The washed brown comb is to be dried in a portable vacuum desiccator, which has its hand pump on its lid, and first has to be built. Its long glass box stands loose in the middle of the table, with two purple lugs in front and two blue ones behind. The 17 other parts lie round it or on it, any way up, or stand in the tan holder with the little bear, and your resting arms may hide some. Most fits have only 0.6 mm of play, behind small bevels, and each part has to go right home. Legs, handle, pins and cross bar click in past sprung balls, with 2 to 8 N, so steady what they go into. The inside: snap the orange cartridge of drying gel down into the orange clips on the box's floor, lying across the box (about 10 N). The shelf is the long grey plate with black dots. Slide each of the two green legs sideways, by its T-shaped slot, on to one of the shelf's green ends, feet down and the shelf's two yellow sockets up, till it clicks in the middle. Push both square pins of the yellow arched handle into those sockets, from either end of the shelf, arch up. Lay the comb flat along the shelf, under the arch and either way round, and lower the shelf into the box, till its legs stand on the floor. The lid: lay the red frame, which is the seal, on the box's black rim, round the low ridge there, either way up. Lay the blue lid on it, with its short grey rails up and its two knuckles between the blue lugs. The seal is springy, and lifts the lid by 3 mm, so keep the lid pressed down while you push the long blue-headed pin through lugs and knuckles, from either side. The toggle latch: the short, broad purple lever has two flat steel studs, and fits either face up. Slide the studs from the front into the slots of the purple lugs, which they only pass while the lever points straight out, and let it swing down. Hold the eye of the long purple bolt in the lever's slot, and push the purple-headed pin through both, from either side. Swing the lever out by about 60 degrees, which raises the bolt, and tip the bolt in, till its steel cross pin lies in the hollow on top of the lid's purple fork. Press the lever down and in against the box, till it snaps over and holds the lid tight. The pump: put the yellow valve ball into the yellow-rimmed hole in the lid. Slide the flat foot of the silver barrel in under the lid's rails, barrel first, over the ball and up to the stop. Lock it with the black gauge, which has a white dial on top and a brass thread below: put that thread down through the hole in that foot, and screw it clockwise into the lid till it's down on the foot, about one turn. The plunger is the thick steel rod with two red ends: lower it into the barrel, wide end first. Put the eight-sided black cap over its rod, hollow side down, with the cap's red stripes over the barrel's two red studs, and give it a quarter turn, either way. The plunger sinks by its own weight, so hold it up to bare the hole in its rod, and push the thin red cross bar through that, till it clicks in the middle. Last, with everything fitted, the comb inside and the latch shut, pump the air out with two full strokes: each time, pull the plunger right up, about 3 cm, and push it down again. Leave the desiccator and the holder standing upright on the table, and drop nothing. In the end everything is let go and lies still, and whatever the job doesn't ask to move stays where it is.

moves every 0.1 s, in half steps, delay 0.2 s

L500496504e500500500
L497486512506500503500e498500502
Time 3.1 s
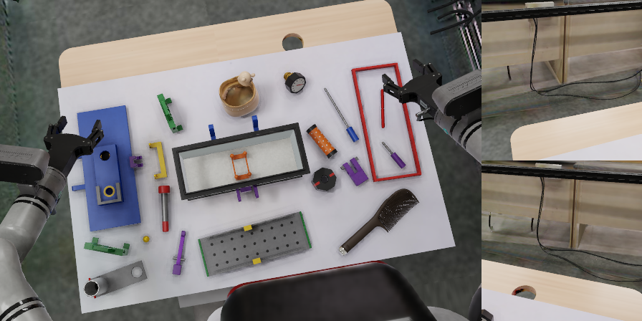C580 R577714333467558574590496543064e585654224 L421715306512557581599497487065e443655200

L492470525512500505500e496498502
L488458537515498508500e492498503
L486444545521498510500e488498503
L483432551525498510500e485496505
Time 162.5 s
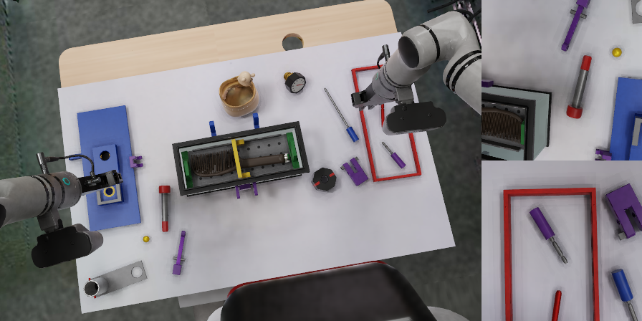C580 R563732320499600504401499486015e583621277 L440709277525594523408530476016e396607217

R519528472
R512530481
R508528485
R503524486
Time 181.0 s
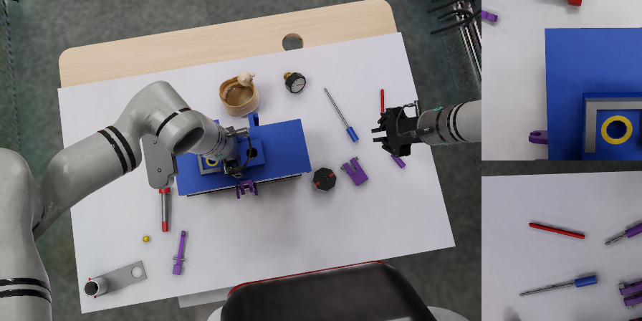C580 R561708299469594515518521404012e619596262 L498718290525597505482500598050e438618257

L502508504
L502504502
hold
L500500500
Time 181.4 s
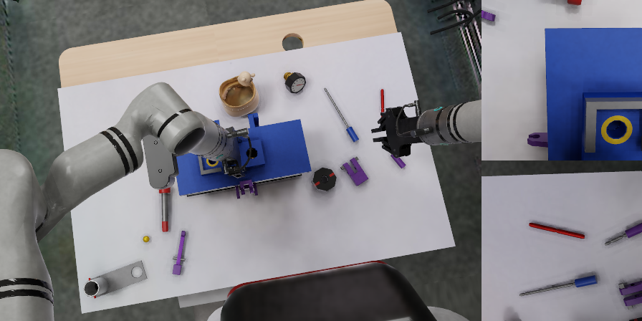C580 R561708299469594515518521404012e619596262 L498719290525597505482500598050e438619257

hold
hold
hold
hold
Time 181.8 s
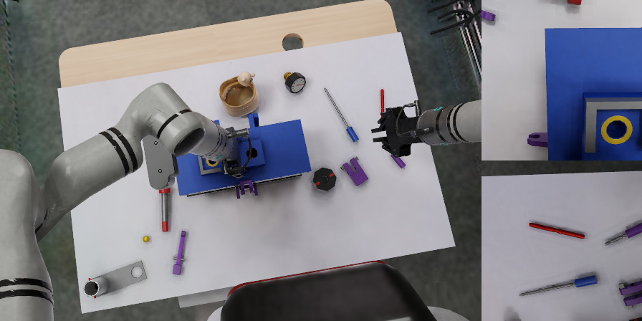C580 R561708299469594515518521404012e619597262 L498719290526597505482499598050e438619257

R502508500488540503500 L500500500500500500514
R502516500476580504500 L500500500500500500508
R502518500474586503500 L500500500500500500505
R498516504476586504500
R502518504476588504514 L492472497
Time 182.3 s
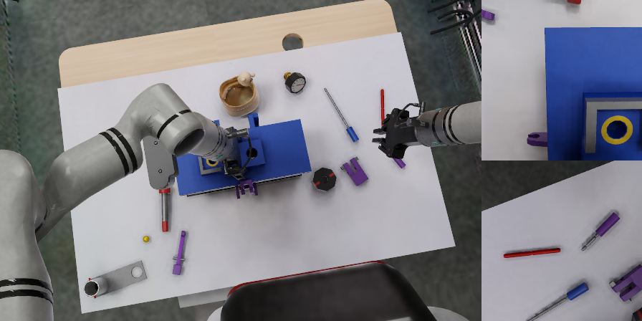C580 R562710298473595514477508403012e618598263 L498719290526596505482499598058e438618257

R500518504478588504514 L484442496
R502518502478590502509 L485456505
R502520500478588502500 L491486507
R502520502480590502500
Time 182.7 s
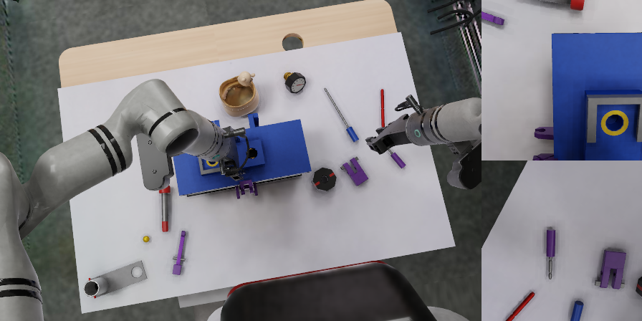C580 R563714299479597513420491441025e616603265 L497713289526596505482500598057e435615258

R502518502482592500500
R502518500484592500500
R502520502486592501500e486542495
R502520500488592499500e484544494
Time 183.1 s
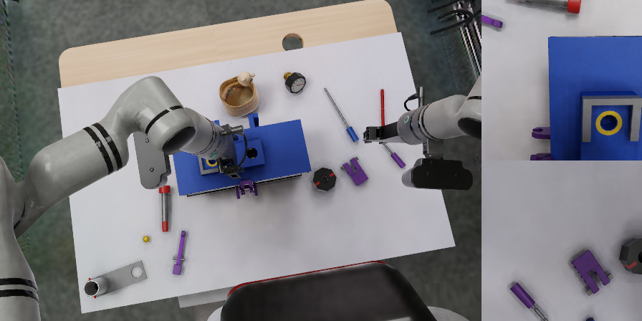C580 R563718299486599510402485511026e612610266 L496712290526596505482499598057e434614258

R502522496488592499500
R500520498490592499500
R504520500490592499500
R502520500492592497500
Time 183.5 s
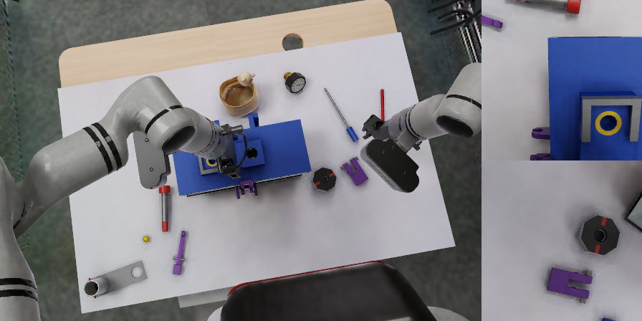C580 R564722299493599509434489574026e609618265 L496712290526597505482499598057e434614258

R502520500494594495500
R498518500496594498500
R500518502498594498500
R504520498500594496500
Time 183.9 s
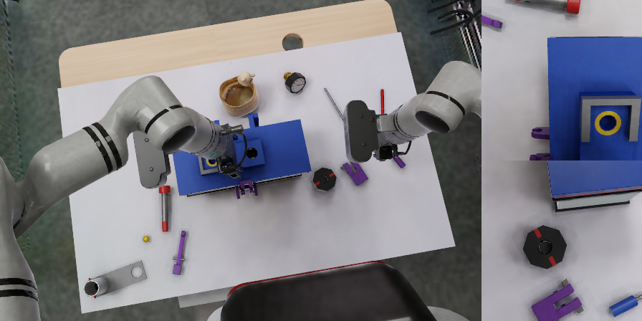C580 R565726300500600506501494600026e604625265 L496712290526597505482499598057e434614258

R502520496501592494500
R500520498501592494500
R500518500501594494500
R498510502500552498500
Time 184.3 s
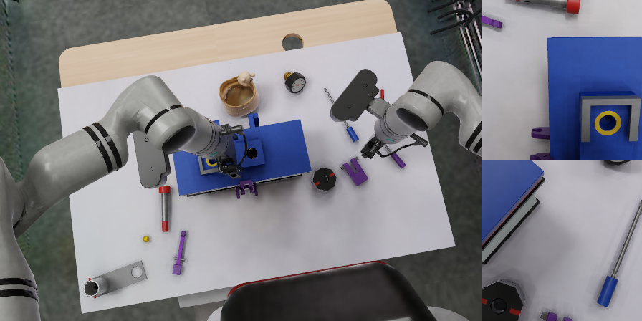C580 R566730300507600504568493573026e598631264 L496712290526597505482499598057e434614258

R496502500500508500500
hold
hold
hold
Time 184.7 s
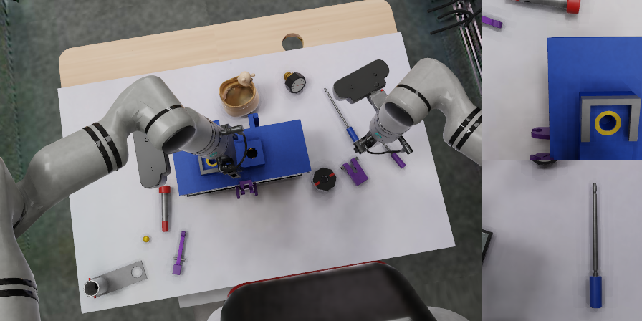C580 R565732299509600501587492549026e594634264 L496712290526597505482499598057e434614258

hold
R488516521502502500500
R474528538504502502500
R462524541506498505500
R473526526
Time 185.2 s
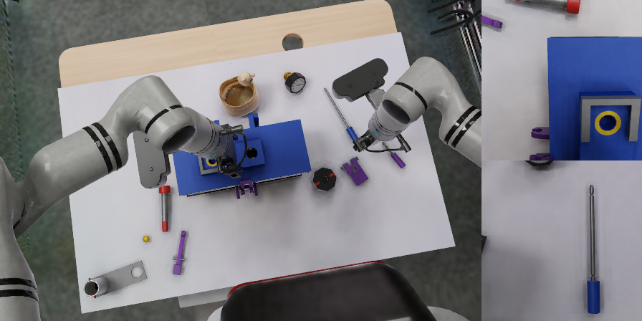C580 R565734302509600502587491548026e592635264 L496712290526597505482499598057e434614258

R484528517
R489524511
R487518509
R491516505
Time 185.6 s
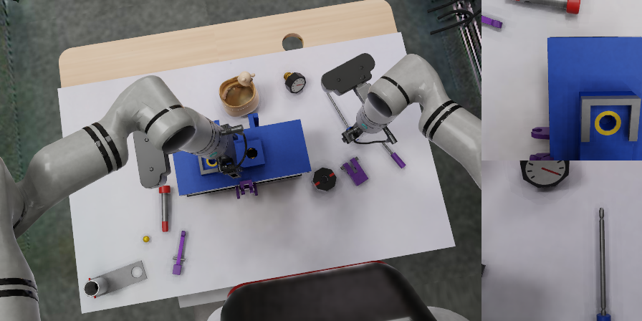C580 R561740307508600504587491549026e584636266 L496712290526597505482499598057e434614258

R494514503
R496512504
R494508503
R496508502
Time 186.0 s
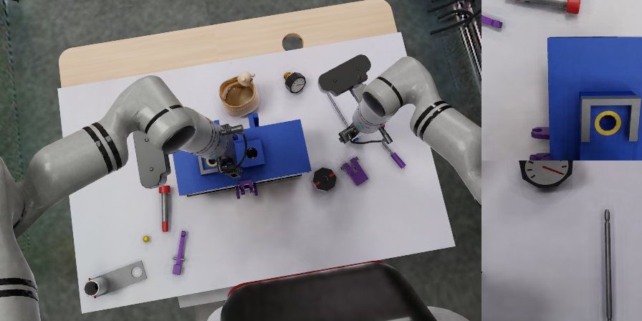C580 R560743308508600504587491549026e581637266 L496712290526597505482499598057e434614258

R496508502
R496506502502502500494
R494504503502500502494
R498502502
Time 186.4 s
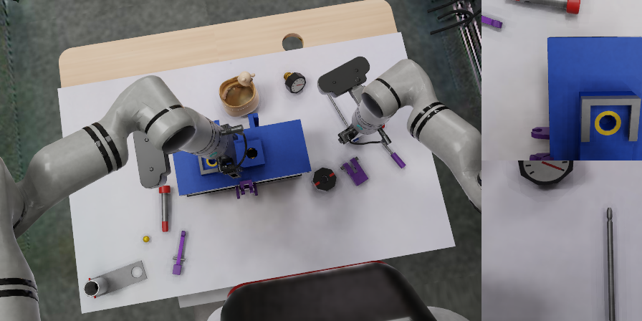C580 R560745308508600504587491548025e579637266 L496712290526597505482499598057e434614258

hold
R500500500500502500480
R500500502500502500480
R500500502500500500489
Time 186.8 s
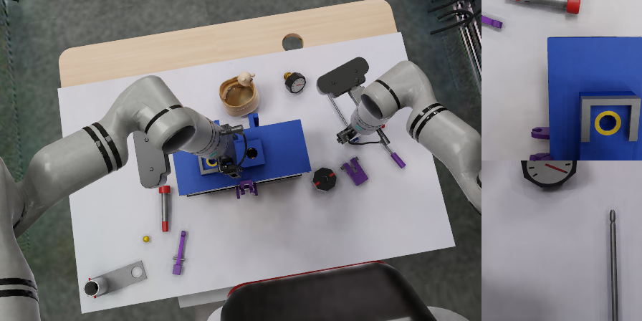C580 R560745308507600504587491548017e579637266 L496712290526597505482499598057e434614258

R498500502500500500489
R498500500500500500489
hold
hold
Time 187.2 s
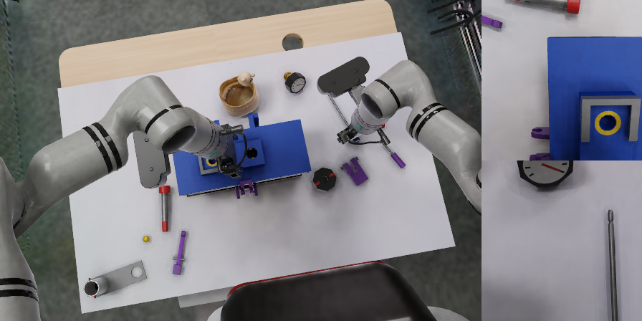C580 R560746308508600504587491548013e579637266 L496712290526597505482499598057e434614258

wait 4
R494472503502488500490 L498484500487466493506
R485444507502476500490 L496466498475430484506
R478444520506452499490 L490476499472416481500
R469456527510430497490 L488494497470414481500
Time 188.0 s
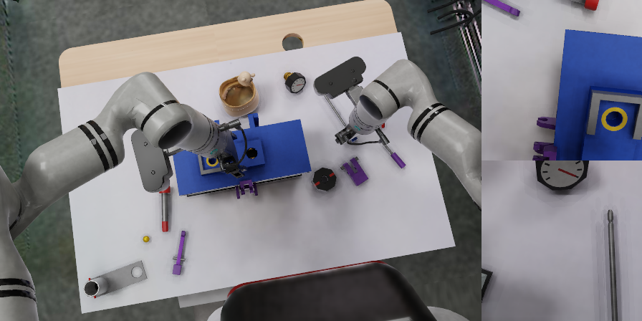C580 R558742308507600505584492554013e581636266 L497710290529596504464507593060e433614257

R457462528512426499490 L492500497468412479500
R457462530512426497490 L494500497466412479500
R459462530513426495490 L492502497464414478500
R455462532515426495490 L492502497462416478500e474534461
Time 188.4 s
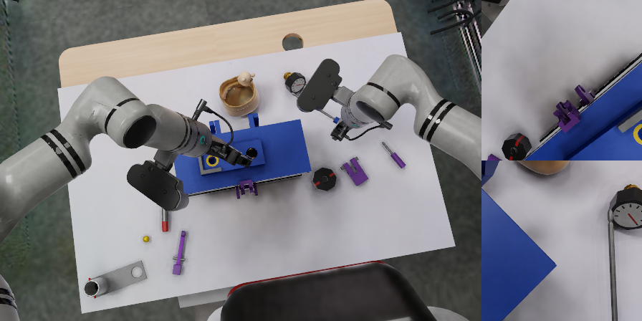C580 R550733312503599514548486587013e585633269 L495707290540592505418533547063e425617252

R455462530515426493490 L492500497458418478500e478534462
R455462530515426491490 L493504493454420477500
R474476520510460497490 L493504493452420475500
R493490509504492500490 L494502495450420475500
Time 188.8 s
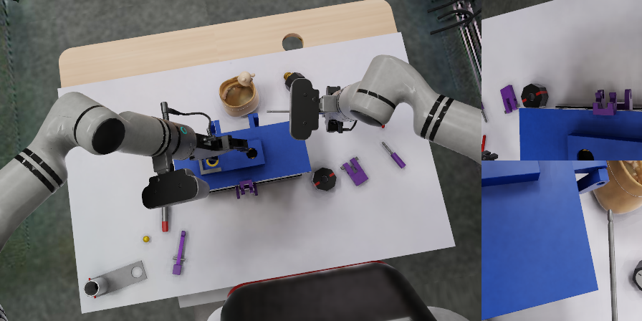C580 R541726317497597523492476597013e586628272 L493707290551586507417551478063e420622245

R504498504 L494500497448422477500
R502498504 L494500497446424477500
L494502497444426475500
L494502497442428472500
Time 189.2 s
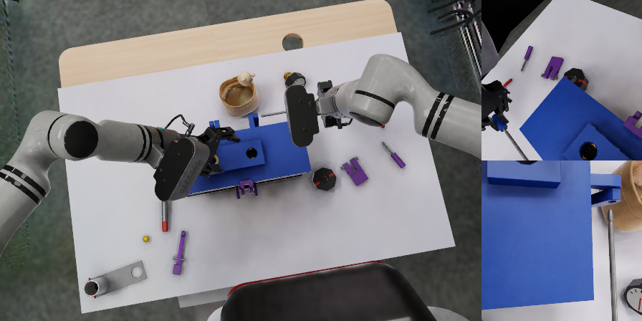C580 R539724318495596526482474595013e586627273 L492707289561579509458541419063e417626239

L498502496467460485500e502522480
L500502496492492495500e503514488
L505502494
hold
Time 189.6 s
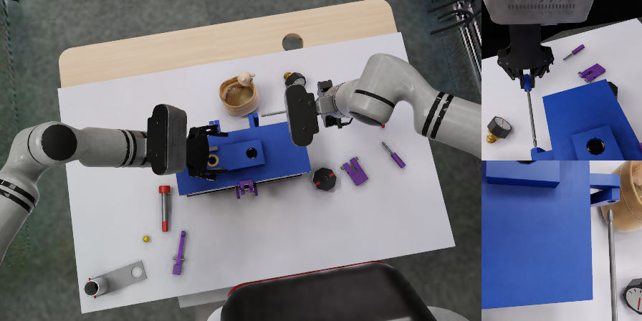C580 R539724318495596526482474595013e586627273 L490707289567573511497517401063e416630234

hold
R502500500 L504518500481476492500
L506536501461452484500
L524544500475470490500
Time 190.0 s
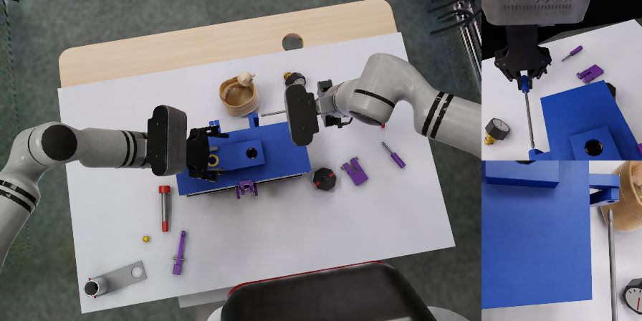C580 R539724319495596526482474595013e586626273 L491708289568572511501514401063e417631234

L542544504494494495500
L540530502
L528518501
L512510501502500500460
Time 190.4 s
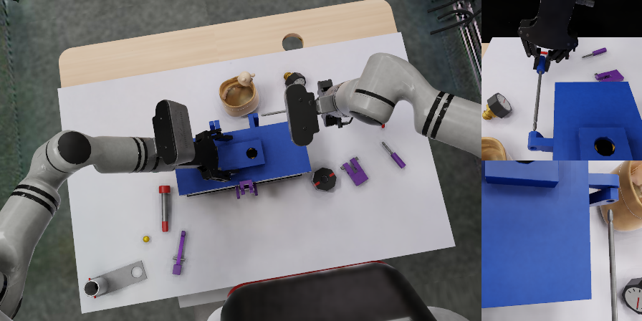C580 R539724319495596526482474595013e586626273 L495716290570570513518500402063e422636234

L504504498500500500460
L500504498500500502460
L500504498500500502460
L498504498500502500460
